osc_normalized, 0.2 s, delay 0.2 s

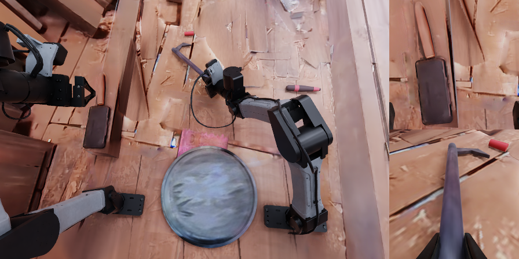R 520 20 52, 69 62 -38, 68 -73 6, 20. L 275 354 311, 46 0 -89, -1 -100 0, 98. Camera 52 8 714, 33 6 -94, 8 -100 -3

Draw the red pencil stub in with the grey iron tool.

[0.004, 0.003, 0.000, 0.000, 0.000, 0.000, 0.74, 0.000, 0.000, 0.000, 0.000, 0.000, 0.000, -1.00]
